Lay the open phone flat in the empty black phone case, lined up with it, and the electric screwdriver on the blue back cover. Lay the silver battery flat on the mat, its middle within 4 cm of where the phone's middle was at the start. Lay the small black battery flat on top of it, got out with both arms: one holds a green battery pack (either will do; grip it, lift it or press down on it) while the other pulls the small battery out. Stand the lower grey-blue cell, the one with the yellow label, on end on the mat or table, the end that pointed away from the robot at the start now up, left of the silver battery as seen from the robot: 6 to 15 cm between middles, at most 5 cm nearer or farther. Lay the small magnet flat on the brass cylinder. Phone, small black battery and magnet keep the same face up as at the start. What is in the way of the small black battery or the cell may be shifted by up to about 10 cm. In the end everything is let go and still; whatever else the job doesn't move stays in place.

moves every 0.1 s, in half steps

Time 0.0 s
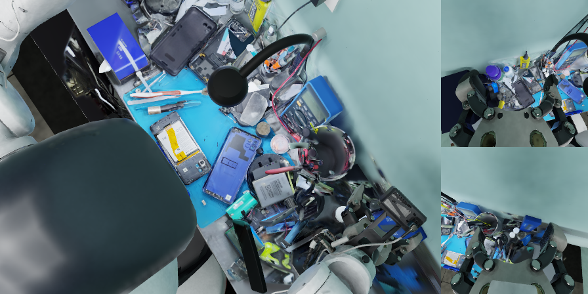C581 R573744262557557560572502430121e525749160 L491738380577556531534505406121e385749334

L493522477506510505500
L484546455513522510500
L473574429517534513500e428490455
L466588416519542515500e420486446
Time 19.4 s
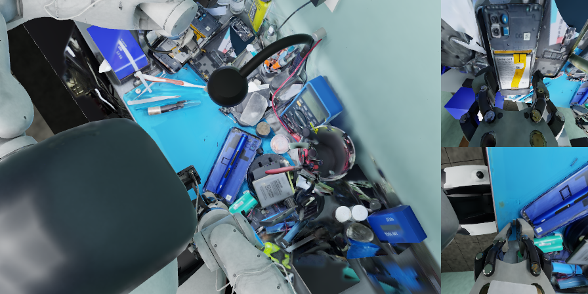C581 R489817266480593532586501551006e546734187 L476809361506600507575501434075e396729354

R503500500500500500494 L479528524
R510476513498508499495 L486520515
R519450525498516499500 L491518516
R537448564498532499500 L491510516
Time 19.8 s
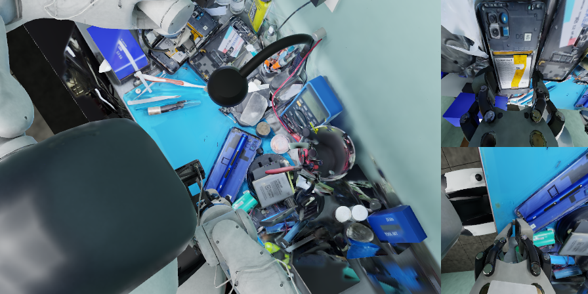C581 R491813268482593532589501546005e546733188 L475813362506600506574500433075e395730353

R553462586496548499514 L491504516
R563480601496556499496 L492502517504498501514
R562492603496556499495 L492502517504498501510
R562498600494556501495e473530572 L493502512503498502507
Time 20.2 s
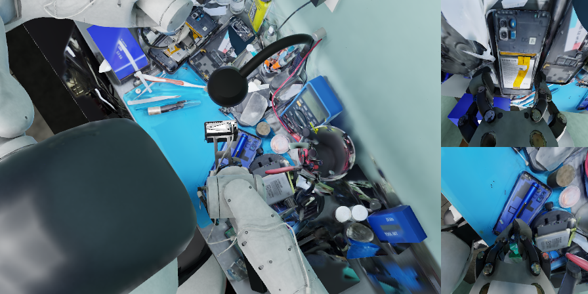C581 R505808288497595532600502504000e545736201 L474813364505600508575501434085e394729353

R562498597496558502500e470528573 L498502496
R500500500500500500500 L500500500
R500500500500500500500
R509504504497512500500
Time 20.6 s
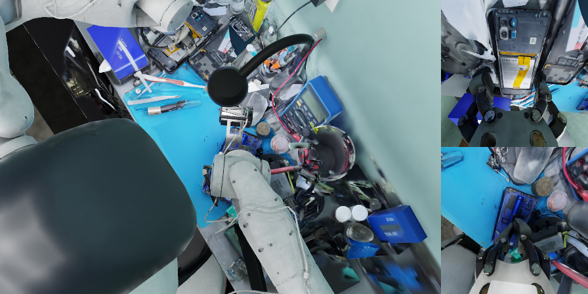C581 R509808294501595531600502490000e542738206 L473813364505600508575502434085e395729353

R514498521500510500500
hold
hold
hold
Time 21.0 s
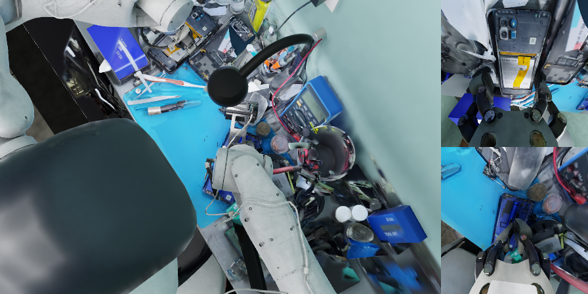C581 R510808296502595531599502488000e542738207 L473813364505600508575502434085e395729353

hold
R484496488500494500509 L498500499
R470492477498486499509 L497500500
R461496465494472498516
R462500461490462497511 L496502502
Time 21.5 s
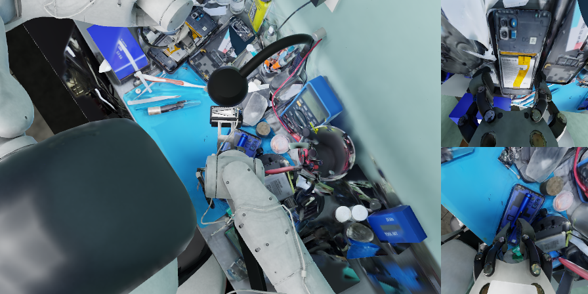C581 R503807291498596528600502502013e543737207 L473813365505600508575502434085e394729353

R463502459490460497511 L496502502
R462502461490460497506 L495500504
R467510467492468497500 L496500502
R474516475497478498500e506484512
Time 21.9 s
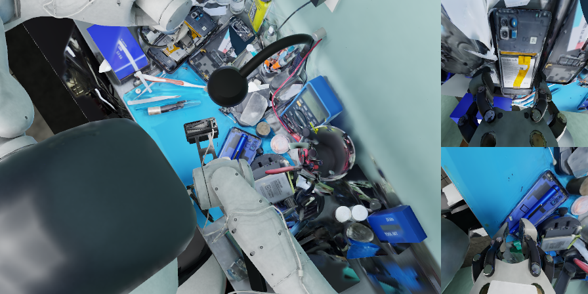C581 R496808284493598521596501527021e544735208 L473813365505600508575502434085e394729353

R485512486498490499500e504486508
R498502496
hold
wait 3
R505502504499516502500 L500484500
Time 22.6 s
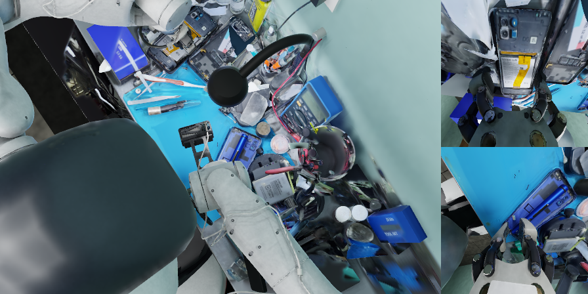C581 R495809283493598520596501528021e544734209 L472813365505600508575502434085e394729354

R507504508497530500500 L501468498
R506506515497548500490 L505454486502508497500
R507506518497562500490 L507450475504518495500
R507508518496562502489 L506464459503536492500
